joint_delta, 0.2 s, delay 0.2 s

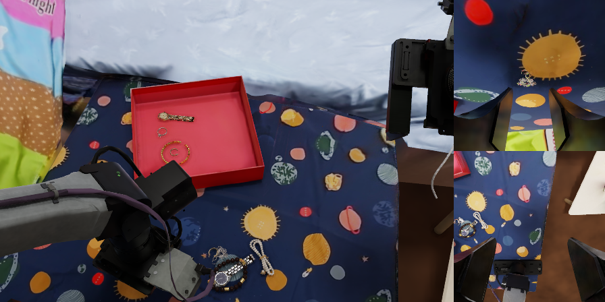R joints -12 84 110 -87 -5 -11, 274 -279 306, 49 0 -87, 0 -100 1, 87. L joints -42 83 44 -53 0 69, 169 125 25, -2 3 -100, -93 35 3, 44. Camera -47 -71 708, 55 7 -83, 12 -99 0

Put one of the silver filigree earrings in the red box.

L502514483542505515501
